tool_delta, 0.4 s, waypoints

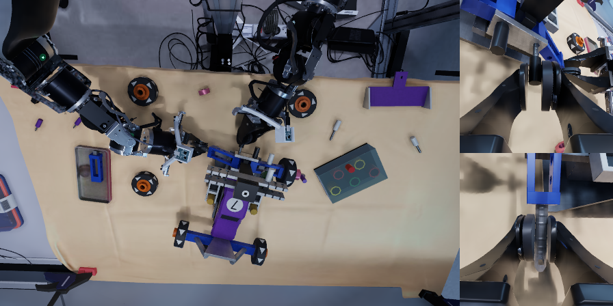R -86 626 -211, 77 56 -32, -30 -13 -95, 12. L 21 587 -177, -45 26 -85, -74 -64 19, 11. Camera 679, -2 94 -34, 100 2 0

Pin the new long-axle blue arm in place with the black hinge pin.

R500500500500500500488 L507501519500501501489
